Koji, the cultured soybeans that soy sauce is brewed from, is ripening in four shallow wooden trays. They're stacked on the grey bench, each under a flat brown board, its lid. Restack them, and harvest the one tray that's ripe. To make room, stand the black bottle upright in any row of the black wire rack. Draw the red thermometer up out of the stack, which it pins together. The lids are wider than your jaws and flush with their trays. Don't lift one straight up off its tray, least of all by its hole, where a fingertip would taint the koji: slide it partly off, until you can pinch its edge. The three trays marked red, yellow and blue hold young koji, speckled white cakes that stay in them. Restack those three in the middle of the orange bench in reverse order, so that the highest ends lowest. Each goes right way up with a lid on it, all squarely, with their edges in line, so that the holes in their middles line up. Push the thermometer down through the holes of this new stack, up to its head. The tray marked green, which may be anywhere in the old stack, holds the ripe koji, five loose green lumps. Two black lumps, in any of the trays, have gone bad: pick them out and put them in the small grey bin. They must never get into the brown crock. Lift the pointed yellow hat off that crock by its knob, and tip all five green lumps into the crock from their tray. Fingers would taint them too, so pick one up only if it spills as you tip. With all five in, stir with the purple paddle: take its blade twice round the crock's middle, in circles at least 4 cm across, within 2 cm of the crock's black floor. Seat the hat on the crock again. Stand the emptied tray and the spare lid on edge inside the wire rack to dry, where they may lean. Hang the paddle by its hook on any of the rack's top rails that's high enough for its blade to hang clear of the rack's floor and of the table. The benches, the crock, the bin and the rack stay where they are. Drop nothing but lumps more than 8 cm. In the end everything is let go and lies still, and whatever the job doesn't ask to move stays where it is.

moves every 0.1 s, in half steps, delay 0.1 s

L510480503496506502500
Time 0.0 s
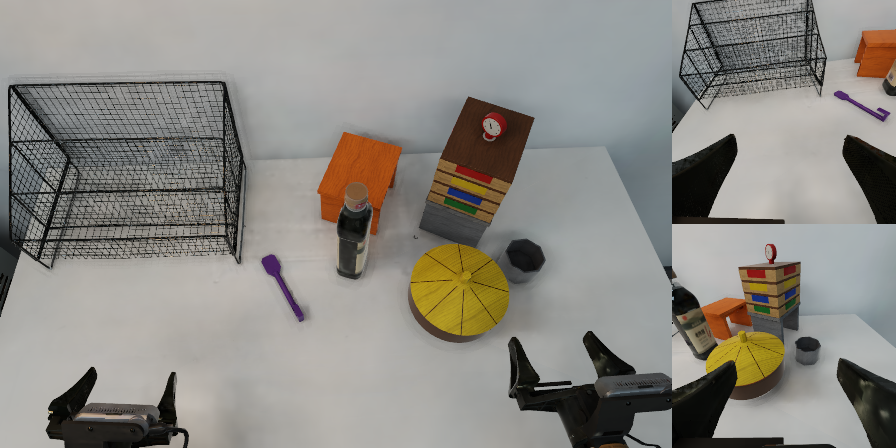C560 R574658295492524597600503508100 L431664282500541591599510496100

L520460505492510504500
L549430521480528507494
L574408535471542508494
L595402554470552506484
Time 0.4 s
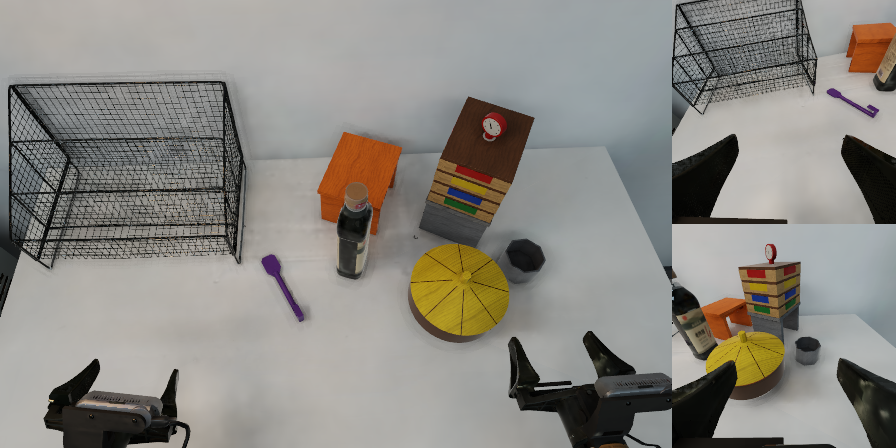C560 R574658295492524597600503508100 L435658284506548587598512486096

L604406565470558504487
L610418577474562502494
L615424585478564499500
L617434593486562493500
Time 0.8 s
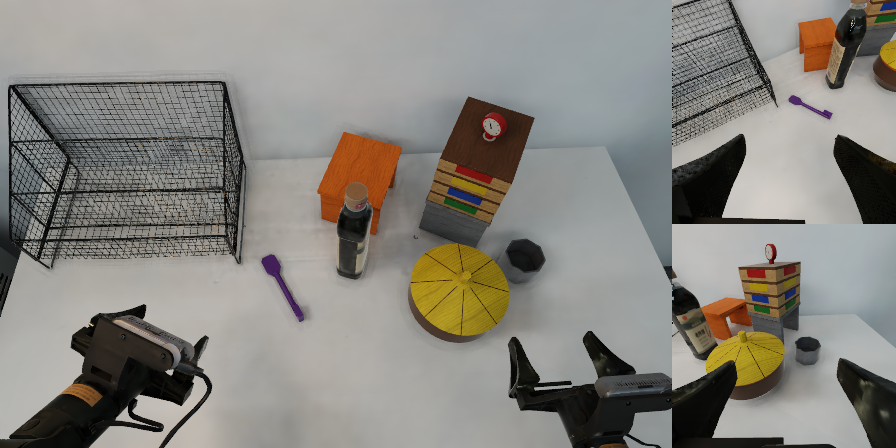C560 R574658295492524597600503508100 L451643295529563572588511454083

L616442597491562489500
L618452599497562488488
L620458602499562484488
L620472604503562480494
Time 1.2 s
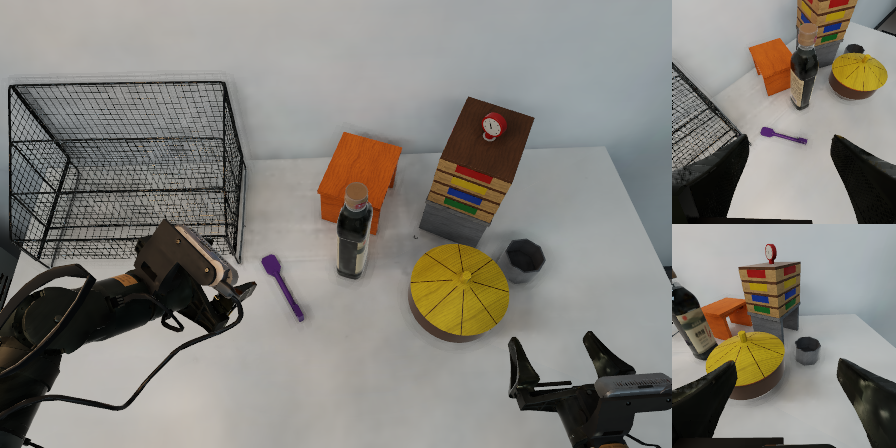C560 R574658295492524597600503508100 L468635312553566553568503427074

L622476602509560477500
L618488595514556475500
L615496589516550475500
L604516563509534481500
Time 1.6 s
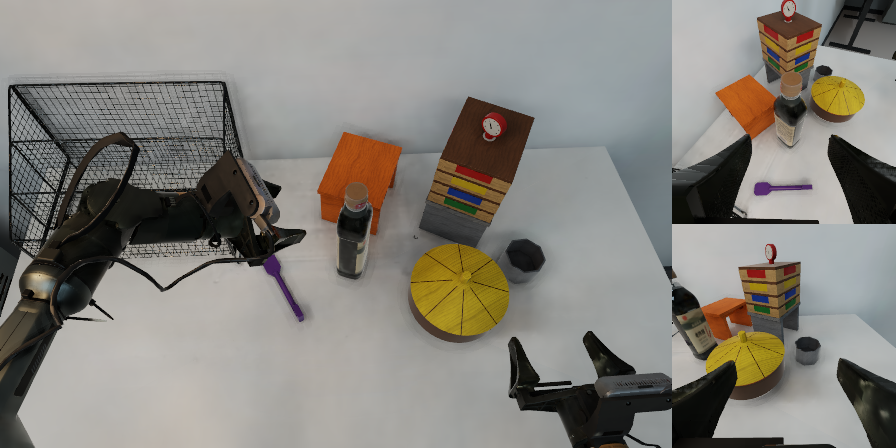C560 R574658295492524597600503508100 L486634331574558535543501410071

L594530540505520486500
L563520516500510492500
L533502510502504494500
L514490507
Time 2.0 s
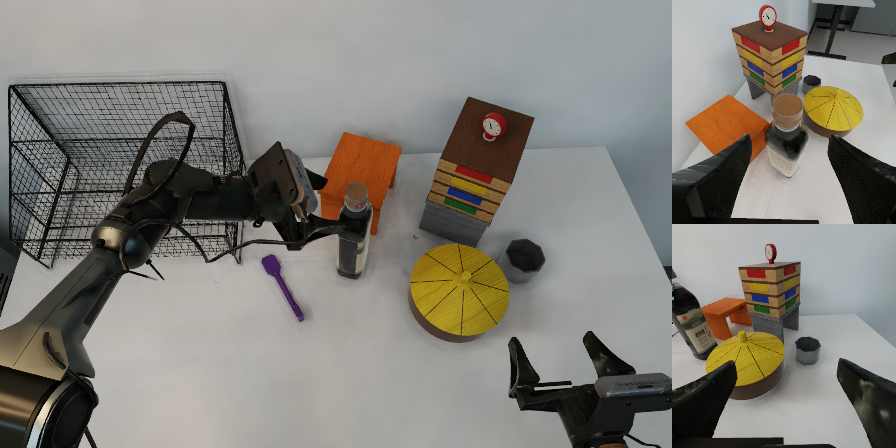C560 R574658295492524597600503508100 L498640337581553526531499405071

L510486507
L508488504
L508488504
L508492502
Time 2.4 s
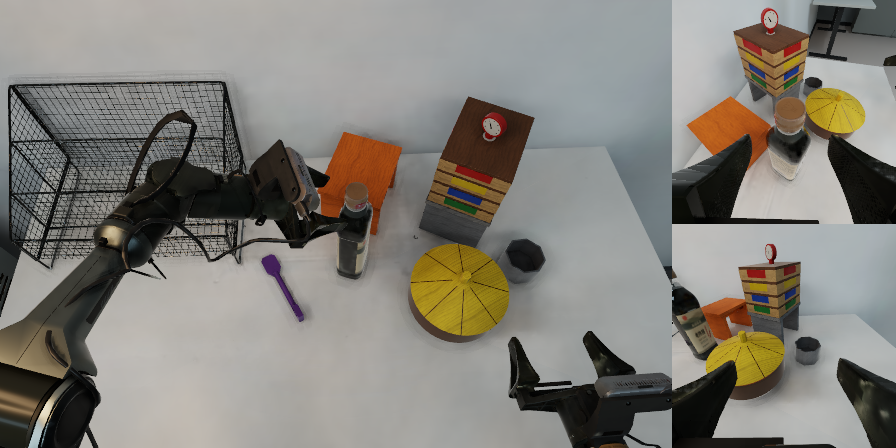C560 R574658295492524597600503508100 L499640337581552527532500405071

L506496502
hold
hold
hold
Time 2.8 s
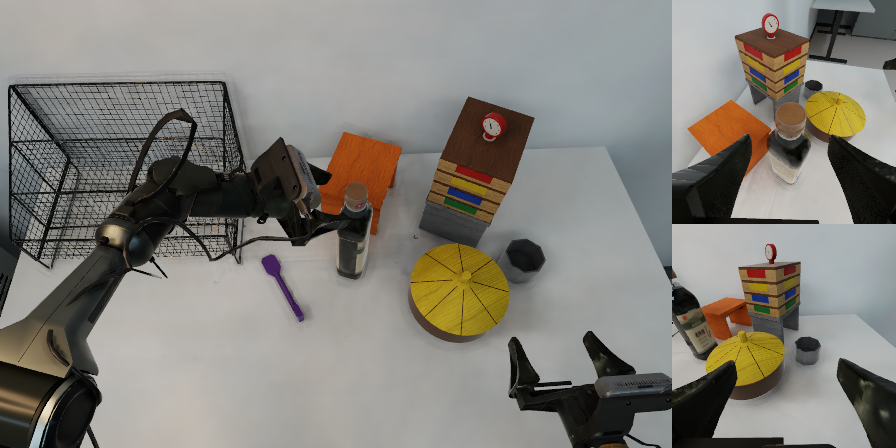C560 R574658295492524597600503508100 L500639338582551527532500405071

hold
L518506505
L535512512
L547516517502502500500
L549518519
L531512514
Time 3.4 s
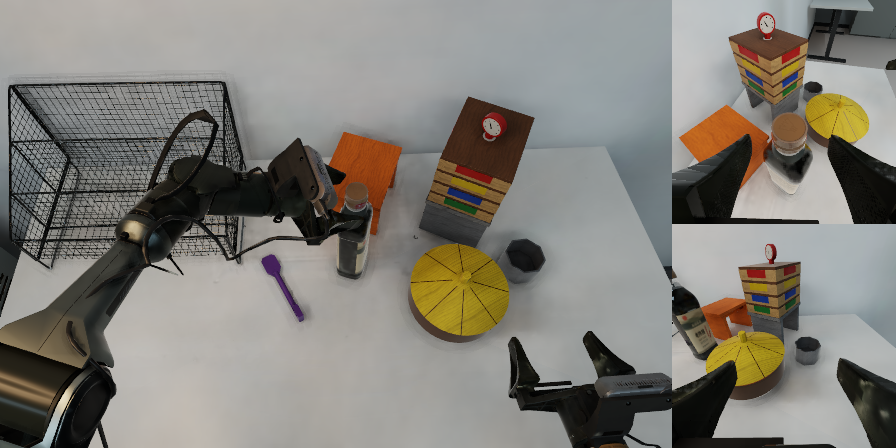C560 R574658295492524597600503508100 L506641340582551526530501405071

L514506507
hold
hold
hold
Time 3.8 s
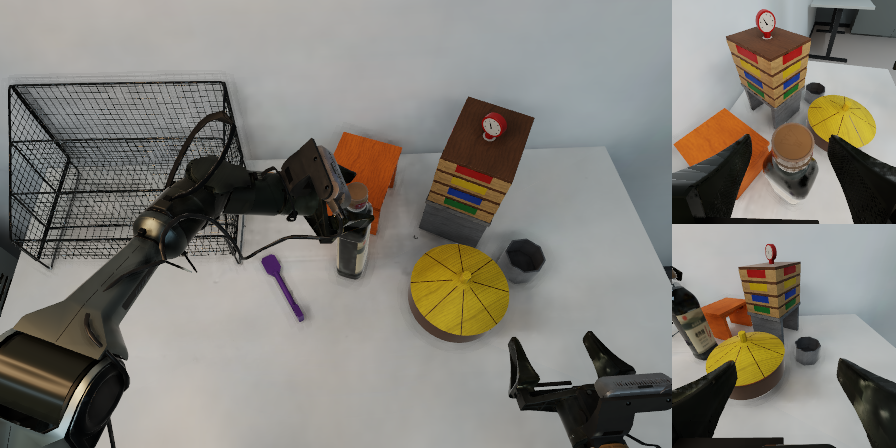C560 R574658295492524597600503508100 L508643341582551527530501405071

L500498502500500498460
L500498500500500498460
L500500500500500500460
L498502500500500500464
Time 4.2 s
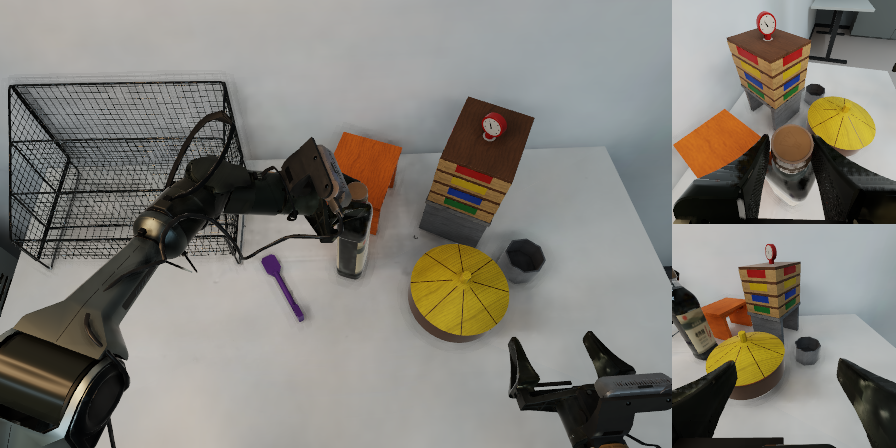C560 R574658295492524597600503508100 L509642341582550527530501405036

L498502500500500500467
L498502500500502500467
L498502500500500500467
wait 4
L498464494504500498490
L497426490508500496490
L485392489508492496490
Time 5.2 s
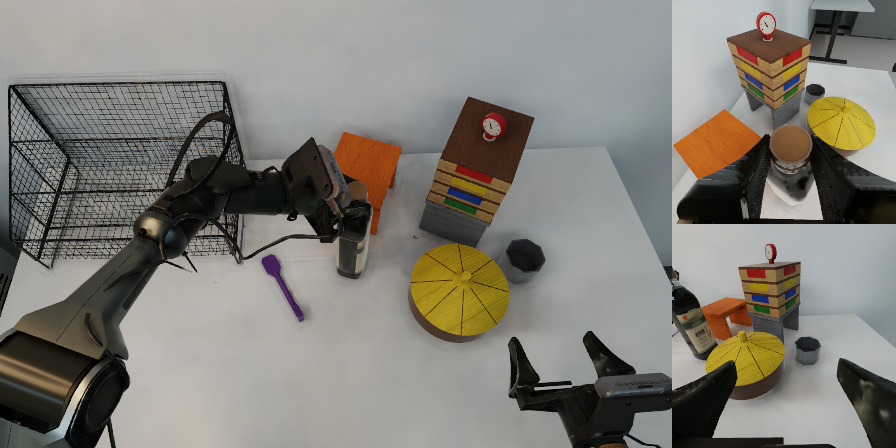C560 R574658295492524597600503508100 L509642341582551527530501405035

L473356488508482496490
L451334489508466493490
L433330488509452491490
L421330489511444489490
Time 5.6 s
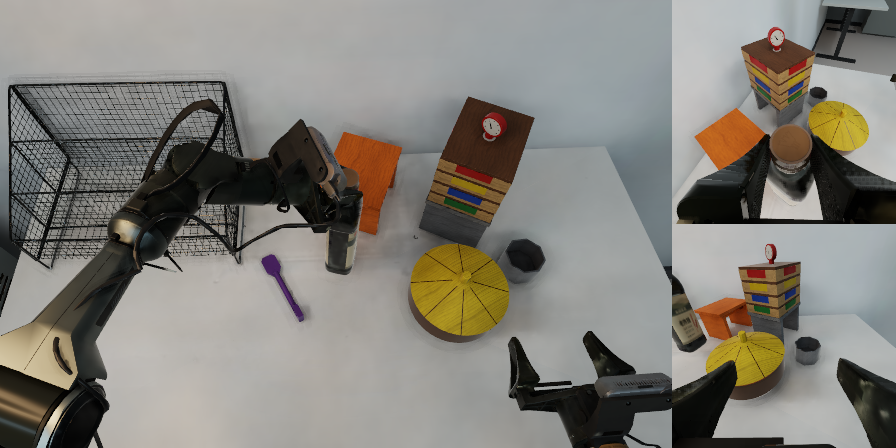C560 R574658295492524597600503508100 L504630339578553533539500408035

L414330497513438489490
L412344497508440493490
L414350495506442494490
L402354498508440495490
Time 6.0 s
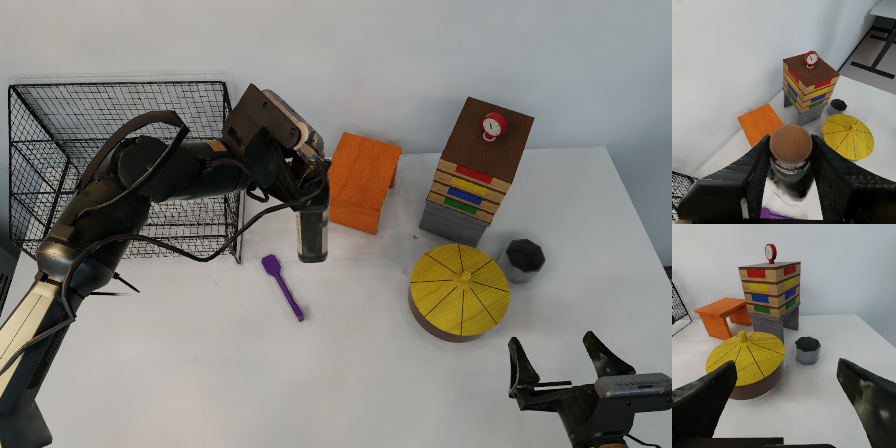C560 R574658295492524597600503508100 L492613338564555554565500424035

L390356501512438493490
L377366507517438491490
L367374512521438491490
L361388516523442491490
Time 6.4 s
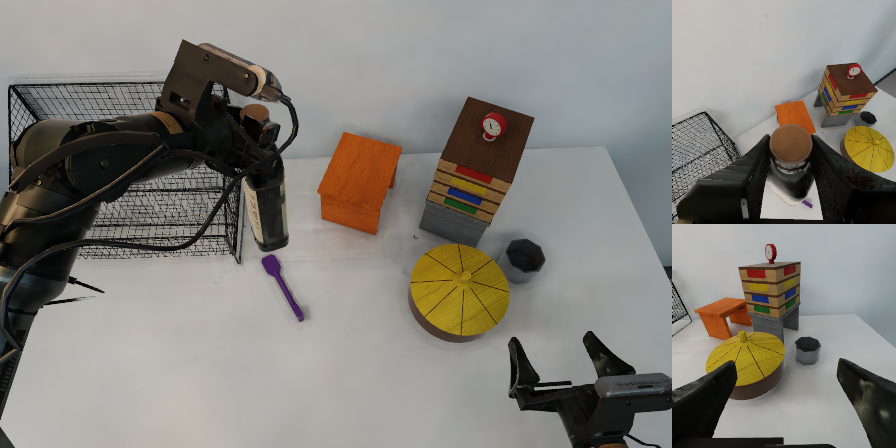C560 R574658295492524597600503508100 L475600339543559569585500448035

L357400515522446493490
L358422529520450495490
L359438541516452497490
L359438541518452499490
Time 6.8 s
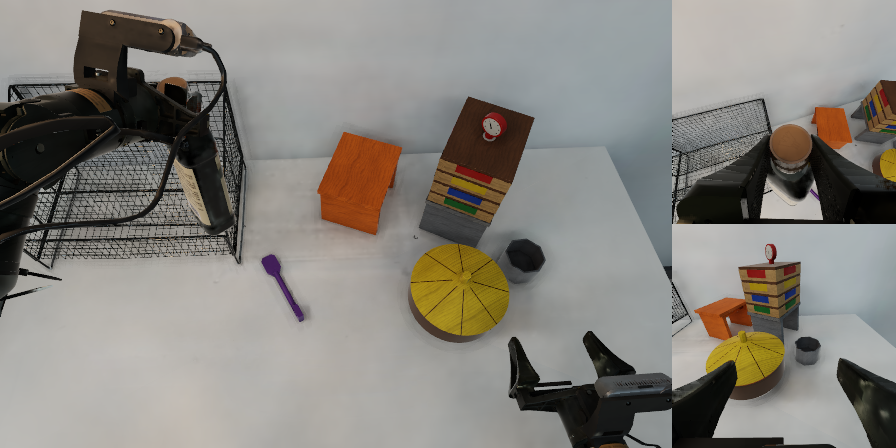C560 R574658295492524597600503508100 L453595344521559578597500474035

L358438535518452499490
L356436527518454501490
L356434523520454501490
L358434523520456503490
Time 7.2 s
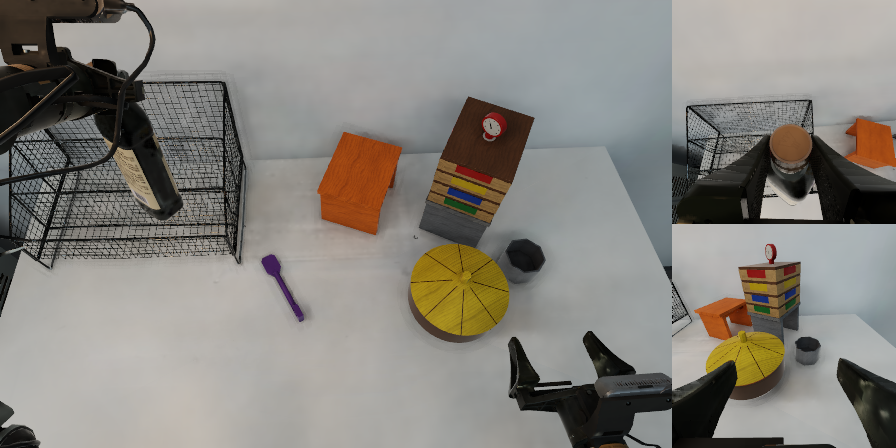C560 R574658295492524597600503508100 L431596351501561579600500498035

L358436523520456505490
L356436523522456505490
L355432519522456507490
L355432517524456507490
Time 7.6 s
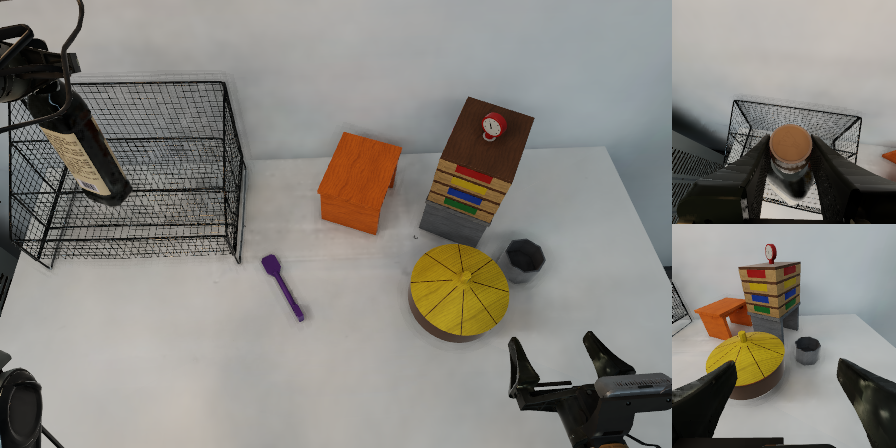C560 R574658295492524597600503508100 L408596357483562577598501521035

L357432513525454510490
L373448516525460510490
L389462519527466510490
L431476516527478512490
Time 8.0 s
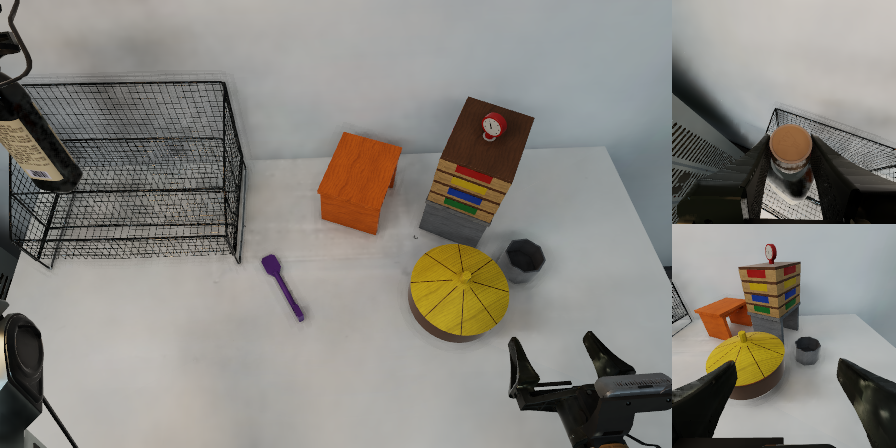C560 R574658295492524597600503508100 L387598361466561572591502542035

L465478516527488512490
L487458509527496512490
L496430498527498512490
L498430494523498509490
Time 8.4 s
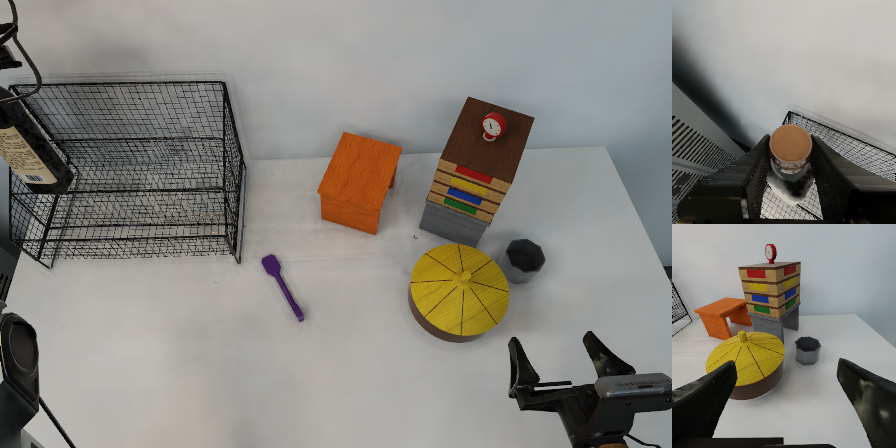C560 R574658295492524597600503508100 L380605365460558571588501548035

L498430492521498509490
L500430492519498509490
L500428492521498511490
L500432492519498509490
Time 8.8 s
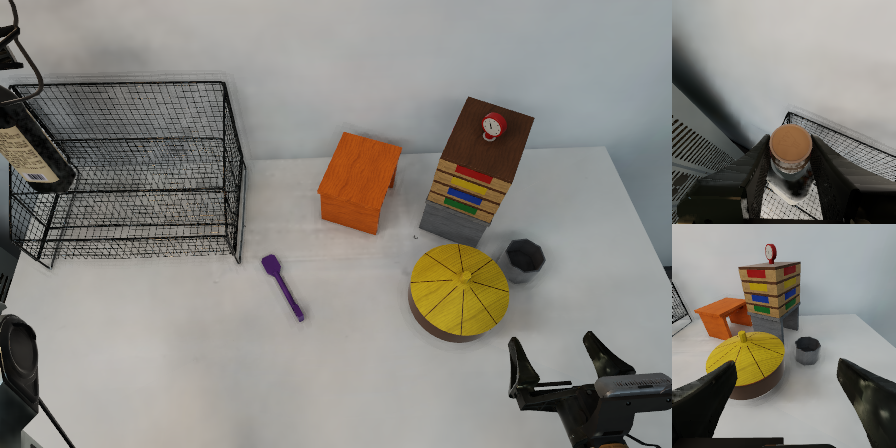C560 R574658295492524597600503508100 L380605365460558571587501549035

L498442494517500509490
L500462498512500507490
L500482502
hold
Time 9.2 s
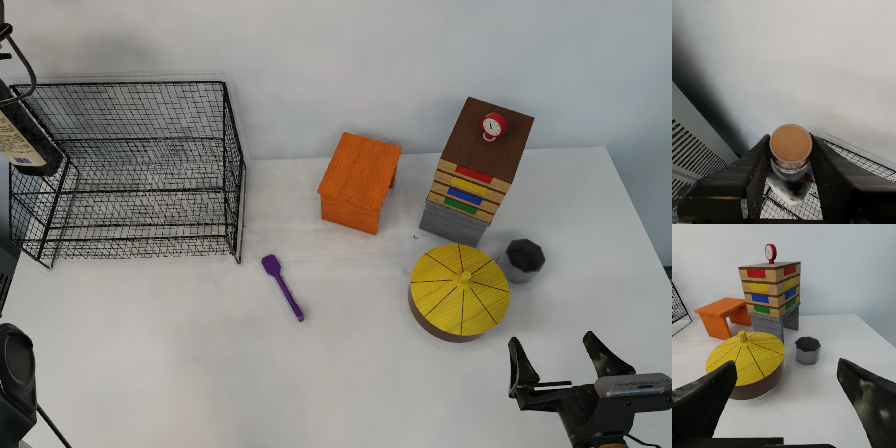C560 R574658295492524597600503508100 L380597364457550575587500549035

hold
hold
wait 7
L500510500
L500516500
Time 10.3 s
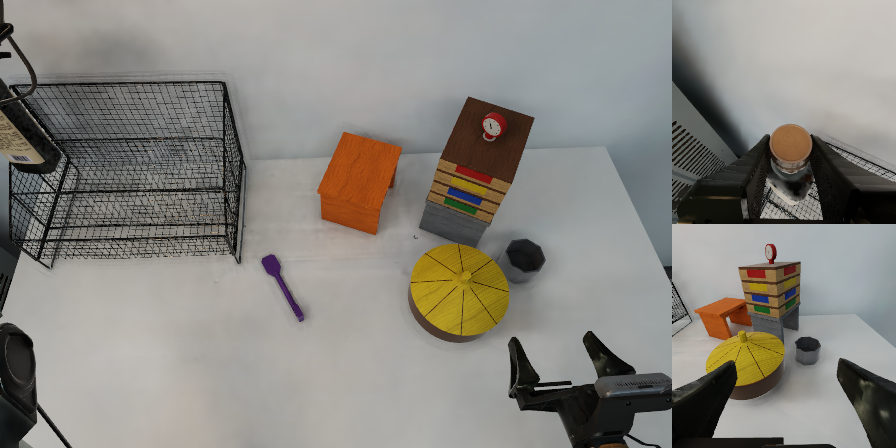C560 R574658295492524597600503508100 L380597364457549576587501549034

L500536502
L500550500
L500556498
L500560498
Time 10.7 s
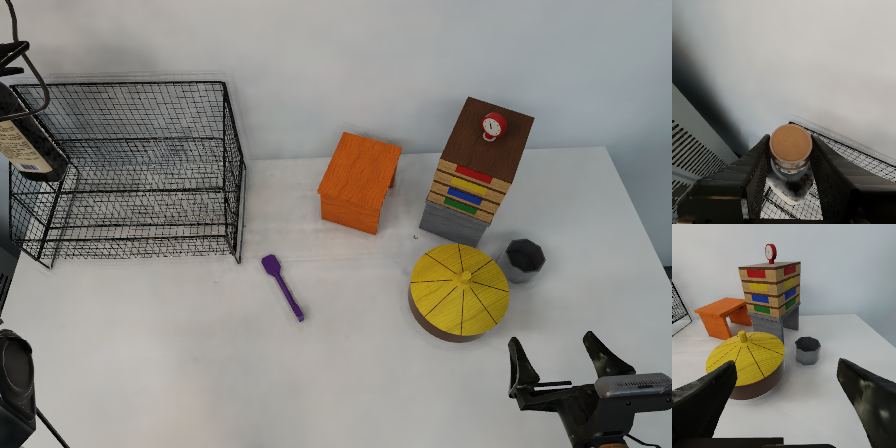C560 R574658295492524597600503508100 L379604365457551575587501549034

L500558498
L502558500
L502556500
L502556498504502500490
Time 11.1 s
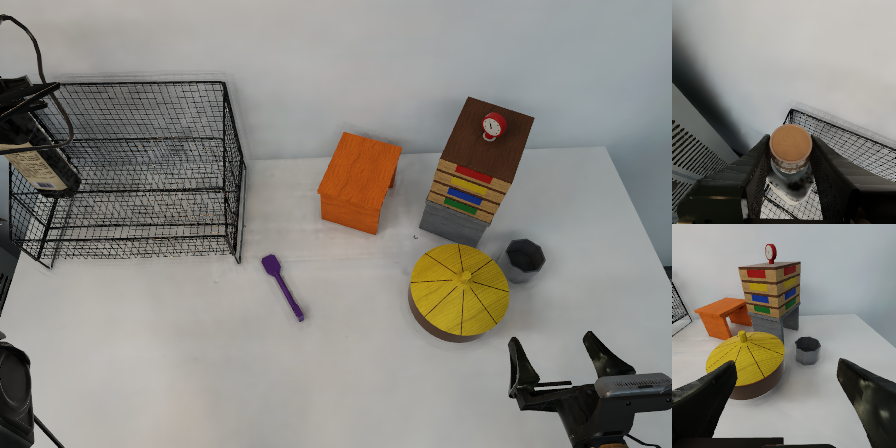C560 R574658295492524597600503508100 L379616365457551575587501549034

L500558498
L500562500502502500490
L500546498
L500530496
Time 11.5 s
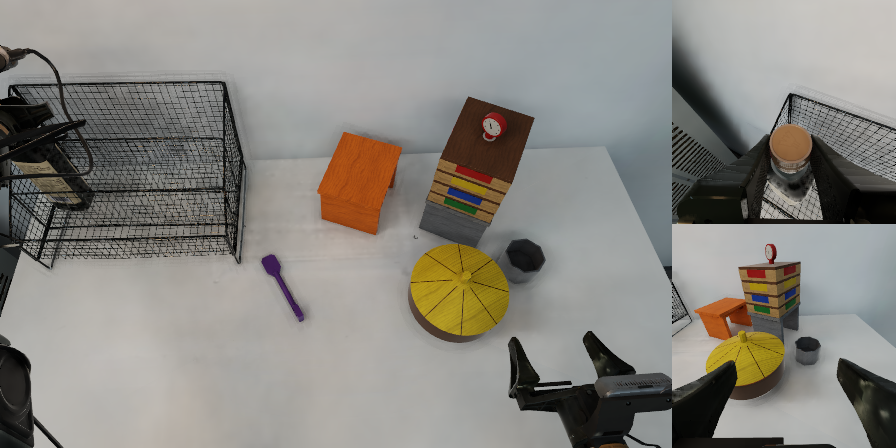C560 R574658295492524597600503508100 L379627365458551575587501549034

L498522496
L498520496
L500514494
L500510494
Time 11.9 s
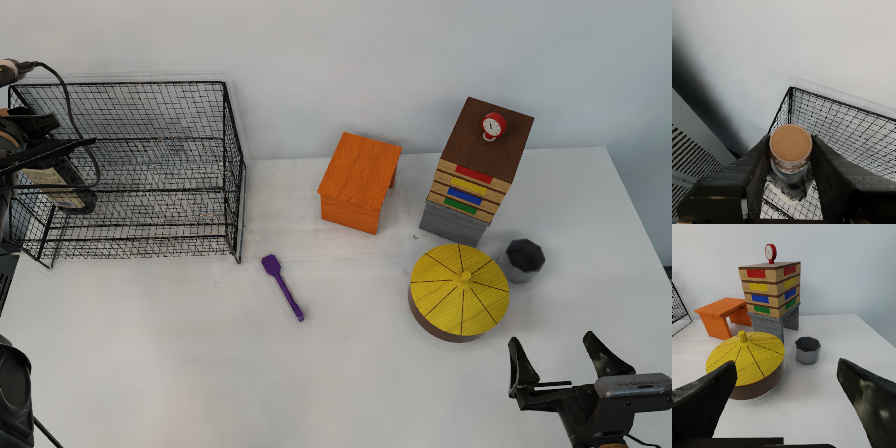C560 R574658295492524597600503508100 L379631365458550576588500548034

L500506494
L500504494
L500502494
L500502496
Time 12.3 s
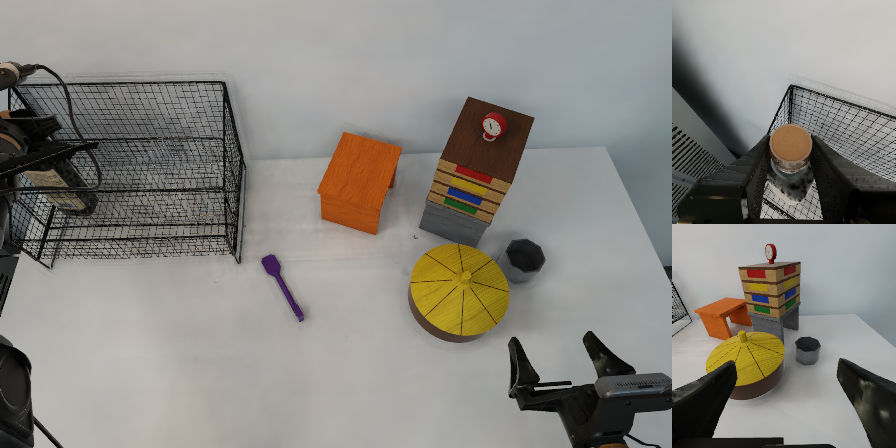C560 R574658295492524597600503508100 L379632365458550576587501548034

hold
L500496496
L498498496
L498498498
hold
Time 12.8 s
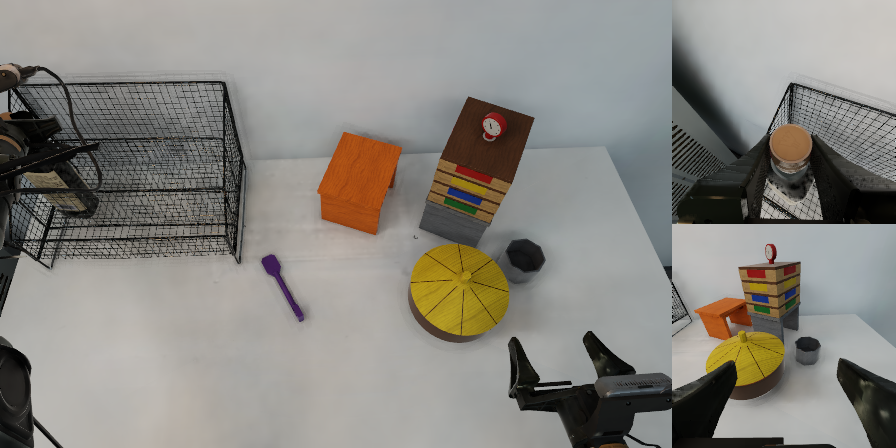C560 R574658295492524597600503508100 L379632365458550576587501548034

hold
L500500500500500500537
L500500500500500500537
L500500500500500500530
L496534496490498497510
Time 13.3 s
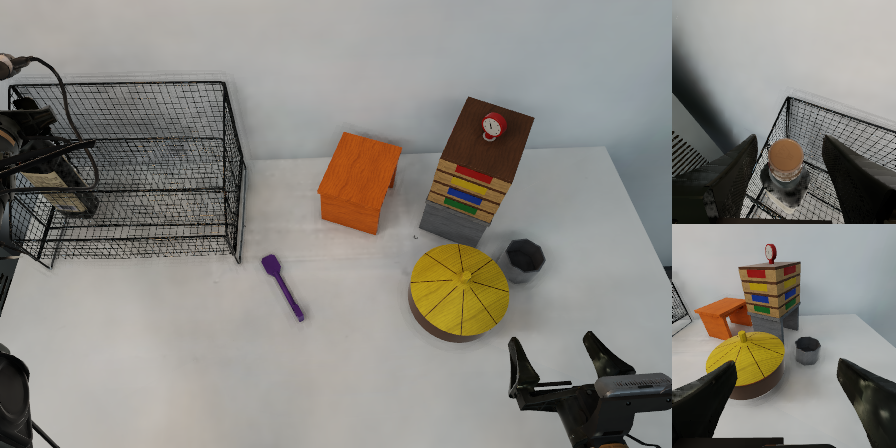C560 R574658295492524597600503508100 L380625365458544579588499547065

L494556496486496495500
L494552496486496495500
L494546496488496495500
L496532496490498495500
